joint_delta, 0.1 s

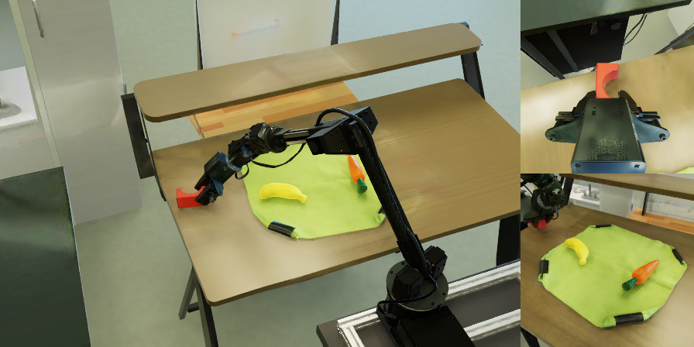R joints 22 40 -3 58 41 -94, 392 251 39, 15 65 -74, 97 -25 -3, 29. Camera -570 476 1002, 69 -25 -68, -34 -94 0

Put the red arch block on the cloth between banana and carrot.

R506467459325557679471
